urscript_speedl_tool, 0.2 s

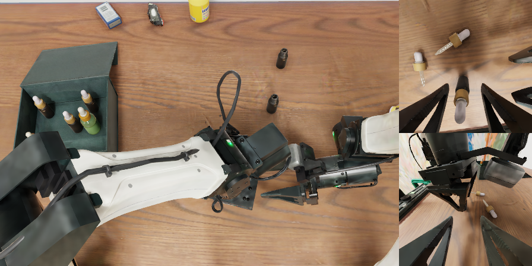R 97 650 211, -96 28 -4, -4 1 100, 49. L 23 666 200, 5 98 17, 97 0 -24, 56. Camera 711, -5 90 44, 100 5 0

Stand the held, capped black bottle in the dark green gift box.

speedl(in_tool([0.000, 0.000, 0.000, 0.00, 0.00, 0.00]), a=5) # right
rq_move(114) # right
speedl(in_tool([-0.001, 0.001, -0.001, -0.01, 0.00, 0.00]), a=5) # left
rq_move(97) # left
